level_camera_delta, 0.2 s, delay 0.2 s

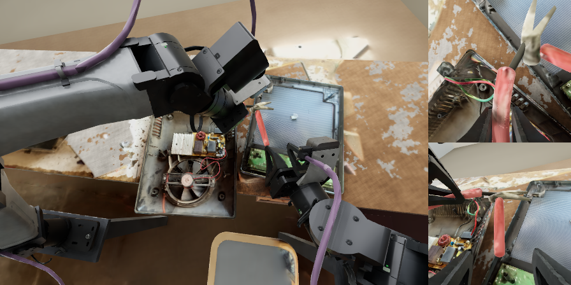R 118 364 121, -24 30 92, 96 23 18, 48. L 18 369 230, 29 87 39, 59 16 -79, 15. Camera 513, -6 93 37, 100 7 0

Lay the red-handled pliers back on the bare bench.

R533480458498501496500 L452492546501485496485
